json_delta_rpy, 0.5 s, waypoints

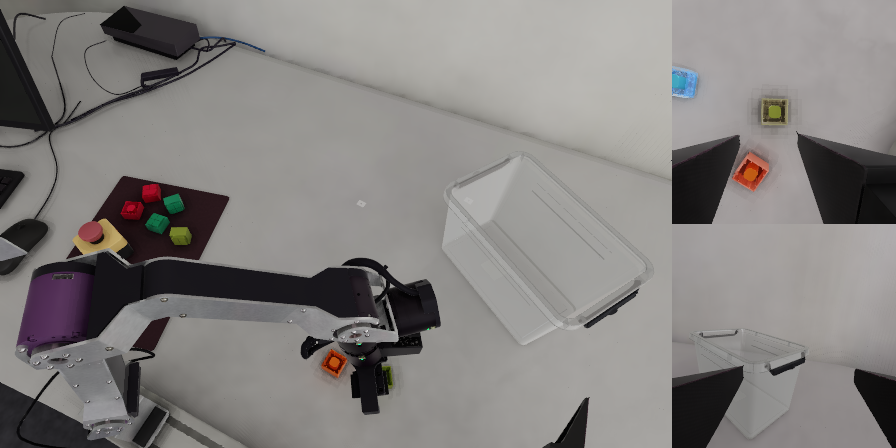R 239 -294 222, 100 1 -1, 1 -99 12, 89. L 217 -4 82, 8 -15 -98, -87 -50 1, 49. Camera 34 -34 729, 50 24 -83, 44 -90 0

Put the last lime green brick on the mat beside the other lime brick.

{"left": {"position": {"x": -1.0, "y": -12.6, "z": -0.4}, "rotation": {"roll": 0.1, "pitch": -0.5, "yaw": -1.1}, "grip": 0.57}}
